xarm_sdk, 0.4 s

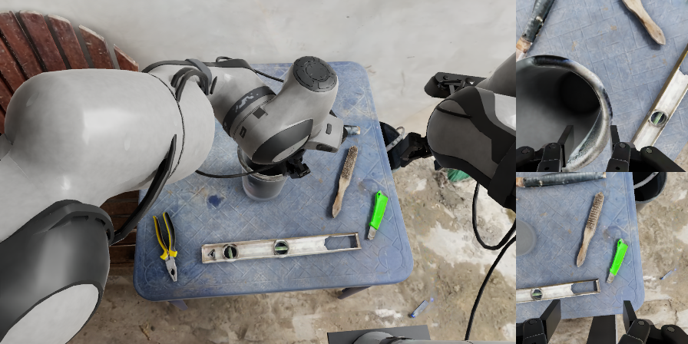R 374 -391 364, 8 5 -100, -14 -99 -6, 67. L 445 -131 241, 6 2 -100, -89 -46 -7, 41. Camera 78 -11 1005, 42 -7 -91, -7 -100 5
right.set_servo_cartesian([373.5, -391.5, 364.2, -176.8, -4.0, -8.2])
right.set_gripper_position(642)
left.set_servo_cartesian([445.3, -131.0, 241.0, -176.2, -0.5, -62.9])
left.set_gripper_position(394)

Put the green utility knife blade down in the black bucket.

right.set_servo_cartesian([394.5, -406.1, 303.2, -175.6, 6.0, -12.4])
right.set_gripper_position(639)
left.set_servo_cartesian([449.3, -98.8, 268.1, -183.0, -2.5, -59.7])
left.set_gripper_position(389)
